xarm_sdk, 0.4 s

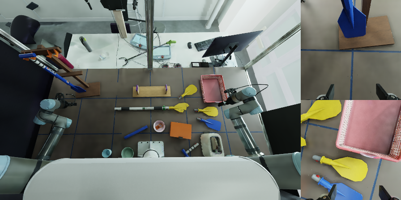R 448 -699 193, -3 6 -100, 21 -98 -6, 88. L 481 770 189, 27 12 -96, 5 -99 -11, 88. Camera 152 -4 1276, 32 0 -95, -2 -100 -1
right.set_servo_cartesian([447.8, -699.5, 192.9, -176.4, 1.2, 12.4])
right.set_gripper_position(850)
left.set_servo_cartesian([481.4, 769.6, 189.1, -173.6, -15.8, 1.2])
left.set_gripper_position(850)

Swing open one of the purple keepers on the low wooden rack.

right.set_servo_cartesian([502.0, -534.0, 231.3, -176.5, 1.1, 9.8])
right.set_gripper_position(782)
left.set_servo_cartesian([583.7, 665.1, 296.3, -169.8, -50.9, 9.6])
